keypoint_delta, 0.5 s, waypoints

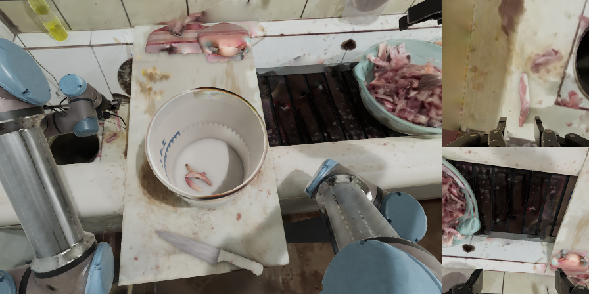R 433 335 430, -9 88 47, -98 1 -21, 87. L -453 940 549, -2 96 26, -96 5 -27, 36. Camera 758, 5 92 38, 100 -5 0

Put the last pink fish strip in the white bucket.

R500500500504500501496500499 L485601519505499508497498505
